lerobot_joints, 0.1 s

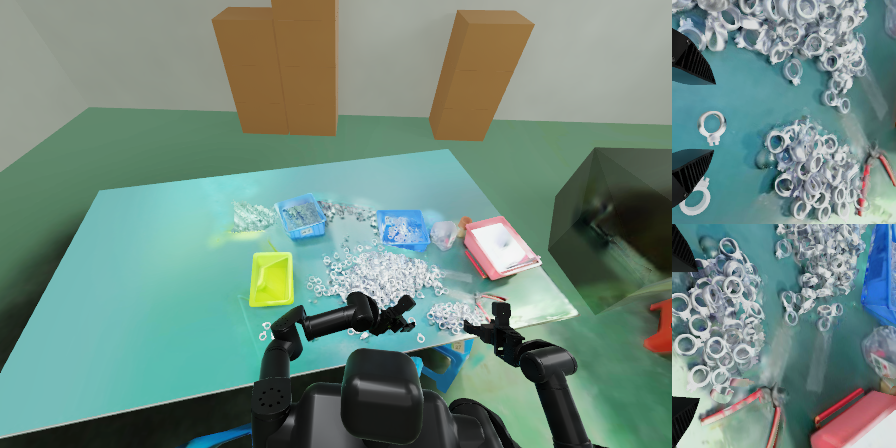R joints 27 -55 -42 -127 -82 68 -16, 406 -436 127, 67 6 -74, 9 -100 0, 94. L joints -57 13 -72 -97 76 53 31, 433 -187 53, 39 -58 -71, -83 -56 0, 55. Camera -60 77 1196, 66 4 -75, 6 -100 0
{"right_j1.pos": 27.3, "right_j2.pos": -55.2, "right_j3.pos": -41.8, "right_j4.pos": -127.2, "right_j5.pos": -82.2, "right_j6.pos": 68.1, "right_j7.pos": -15.6, "right_grip.pos": 100, "left_j1.pos": -57.0, "left_j2.pos": 13.2, "left_j3.pos": -72.5, "left_j4.pos": -96.9, "left_j5.pos": 75.9, "left_j6.pos": 52.9, "left_j7.pos": 31.5, "left_grip.pos": 58}

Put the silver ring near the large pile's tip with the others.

{"right_j1.pos": 27.5, "right_j2.pos": -55.4, "right_j3.pos": -41.8, "right_j4.pos": -127.1, "right_j5.pos": -82.3, "right_j6.pos": 67.9, "right_j7.pos": -15.7, "right_grip.pos": 100, "left_j1.pos": -57.2, "left_j2.pos": 12.1, "left_j3.pos": -73.1, "left_j4.pos": -95.4, "left_j5.pos": 75.0, "left_j6.pos": 52.2, "left_j7.pos": 30.8, "left_grip.pos": 59}
